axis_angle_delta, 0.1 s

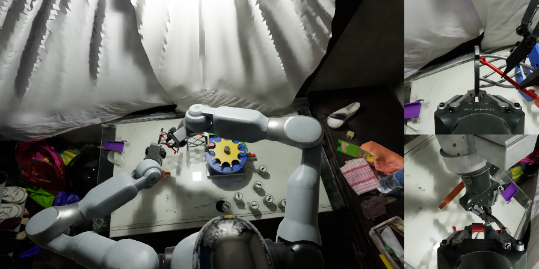R 489 169 241, 10 49 -86, 71 57 41, 22. L 524 223 173, 71 -1 -70, -22 -95 -21, 7. Camera 14 46 1230, 46 -3 -89, -8 -100 0

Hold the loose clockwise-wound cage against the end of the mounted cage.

right position: 0.2 -0.1 -0.1; rotation: -0.14 -0.75 0.65 2.1; gripper: 0.0
left position: 0.0 0.0 0.0; gripper: 0.0
